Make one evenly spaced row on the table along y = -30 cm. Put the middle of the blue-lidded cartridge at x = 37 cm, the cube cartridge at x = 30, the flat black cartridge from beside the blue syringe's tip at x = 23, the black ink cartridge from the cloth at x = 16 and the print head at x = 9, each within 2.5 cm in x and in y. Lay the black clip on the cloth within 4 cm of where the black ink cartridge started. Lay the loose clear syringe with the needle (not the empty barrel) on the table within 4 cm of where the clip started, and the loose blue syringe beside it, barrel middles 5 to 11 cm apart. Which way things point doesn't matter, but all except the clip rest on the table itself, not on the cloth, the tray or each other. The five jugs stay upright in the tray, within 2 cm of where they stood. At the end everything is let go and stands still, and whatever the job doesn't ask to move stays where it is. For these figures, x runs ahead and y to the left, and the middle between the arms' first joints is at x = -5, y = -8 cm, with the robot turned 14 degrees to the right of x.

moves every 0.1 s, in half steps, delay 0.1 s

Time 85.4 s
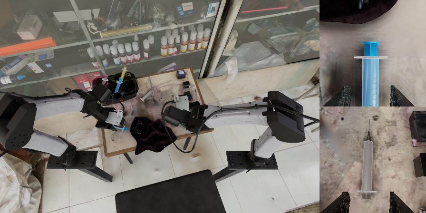C561 R521694352489576564598500518040 L448708340540591489472501404040

R465552546500498508500 L470382474493468507500
R466556551500498508500 L457360471490446508500
R470542543502496511500 L420378462486418512500
R475534538502496509500 L388402455481398513500
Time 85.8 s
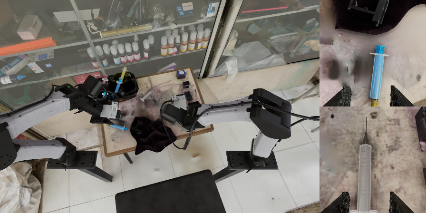C561 R520703357492577563599497516040 L446688341545589501487508401040

R481528527500496508500 L367440449475388516500
R490528521499498504500 L365458450471388515500
R490518512 L372464454471398513500
R490512508 L376462458471406511500
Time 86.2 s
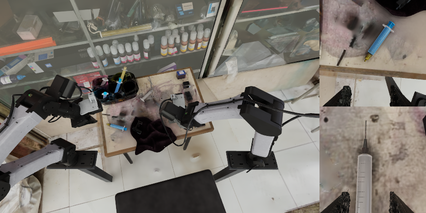C561 R519707361492577563599497516040 L429674336538590520539505408040

R487506504499498506500 L392456467478426508500
R487504504501498506500 L408454472485444505500
R487504504501498506500 L430464483491462502500
R487504504501498506500 L449474492496474501500
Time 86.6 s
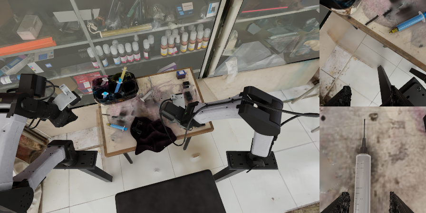C561 R519708361492577563599497516040 L411665335524592532576503435040

R489504504499498506500 L477488494494490499500
R493504503 L497496493493502497500
R498504502 L507500493493506495500
L507502493495506495500
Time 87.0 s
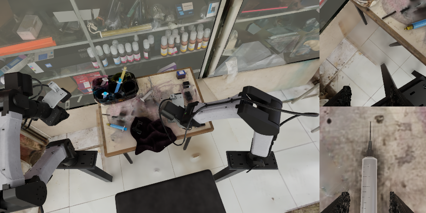C561 R518708362490577563599500516040 L405662335519592534582505443040

R502504498 L507500495495504495500
R504504499 L507500495495504495500
R504502499 L505500497497504495500
R506502499 L502500498
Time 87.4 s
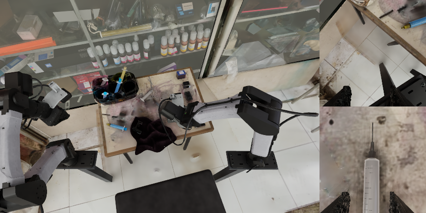C561 R517708362489577563599501517040 L406663335520592533581503441040

R506502499
R504502499
R504502499
R504502499
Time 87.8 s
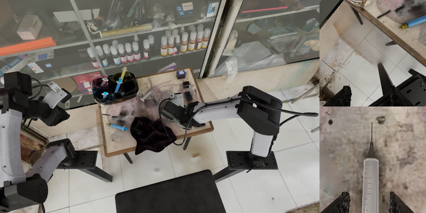C561 R517708362489577563599501516040 L406663335522592532580502440040

R504502499
hold
hold
hold
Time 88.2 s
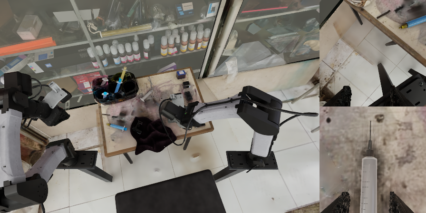C561 R518708362489577563599500516040 L406663335522592532580502440040

R500498500500500500468
R500498500500500500468
R500498500500500500485
R500498500500500500495
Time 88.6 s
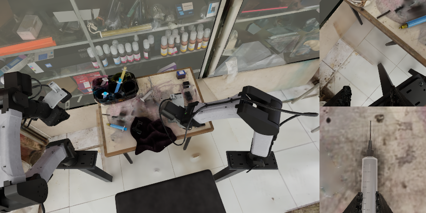C561 R518708362489577563599500516014 L406663335522592532580502440040

R500500500500500500495
R500500500500500500495
R507466495499498496490
R516434491497496493490
R499412486497486493490
R474394485498478498490
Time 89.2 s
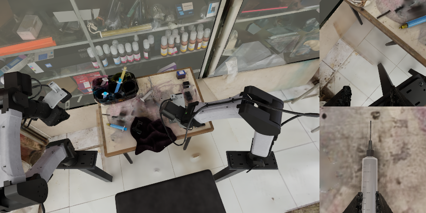C561 R520707361492578561598497518014 L406663335522592532580502440040

R411400473501458504490
R368418455503440507490
R332446432501414504490
R310468417502396502490
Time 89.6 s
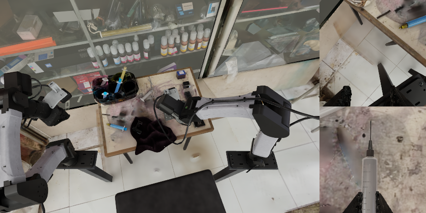C561 R508694359479578559593498536014 L406663335522592532580502440040

R309494434500388500490
R312498450500386500490
R312490481499394506490
R314480504500400510490
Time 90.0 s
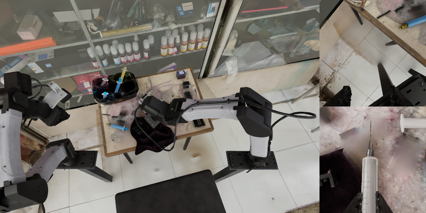C561 R483696350457581539564497577014 L406663335522592532580502440040

R332486525501424514490
R357504534504442513490
R405532521502462511490
R436550506500476508490
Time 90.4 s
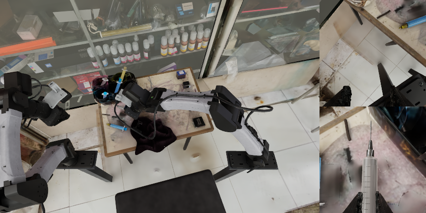C561 R456696358440576524535498594014 L406663335522592532580502440040

R469552494499486506490
R472536497500492510490
R474514499500496512490
R478512498500496510490
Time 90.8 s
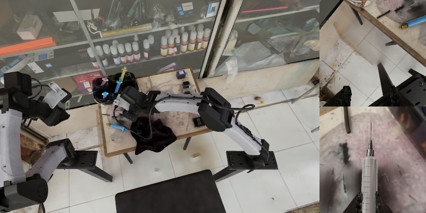C561 R454706358442579520529498596014 L406663335522592532580502440040

R480512496499496508490
R483514495499496508490
R485510495499496508490
R483506495499496508490
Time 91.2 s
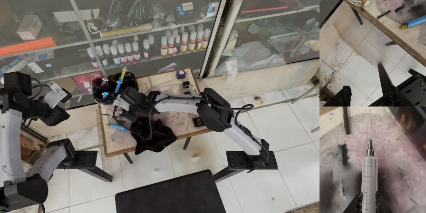C561 R454707358441578520529498596014 L406663335522592532580502440040

R482502497499496508490
R480500496499496508490
R482500497499496508490
R486496497499498506490
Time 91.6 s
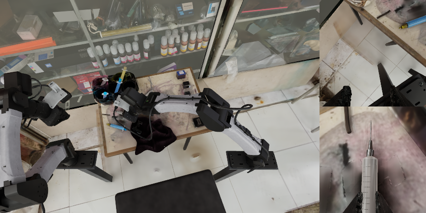C561 R453708358440578519529499596014 L406663335522592532580502440040

R490496498
R494494499
R496494501
R496496501
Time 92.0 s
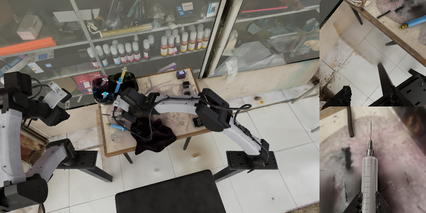C561 R452708357439577518528500596014 L406663335522592532580502440040

R498496500
R498496500
R500496500
R500496500
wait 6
R500498500502500500527
R500498500502500500527
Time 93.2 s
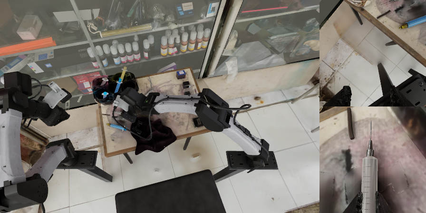C561 R452708357438577518528500596017 L406663335522592532580502440040

R502498500500500500520
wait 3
R511466496499500496500
R522436494498502491500
R523370498500504498500
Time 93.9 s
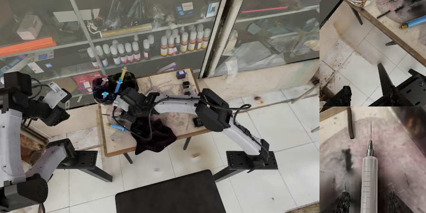C561 R452708357439577518528500596040 L406663335522592532580502440040

R520304504504508509500
R551274510509512518500
R586272518512516525500
R645350521506520509500
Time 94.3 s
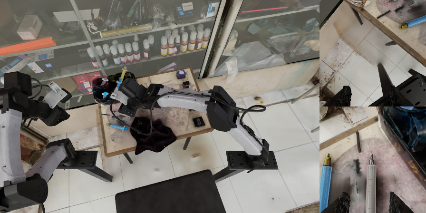C561 R453692357438576518528500596040 L406663335522592532580502440040

R680436526501526496500
R693502526495528485500
R694524520492530480500
R688508515493530482500
